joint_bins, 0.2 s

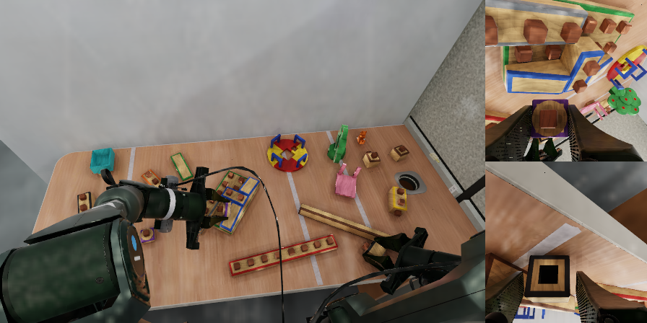R joints -82 106 -37 43 61 25, 156 -289 21, 54 45 -71, -65 76 -1, 45. L joints 11 93 -36 -62 56 -10, 263 50 85, 21 -70 -69, 87 -19 46, 30. Camera -31 33 657, 59 -6 -80, -10 -100 0

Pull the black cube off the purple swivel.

124 117 125 120 133 133 115 128 128 128 128 128 128 0
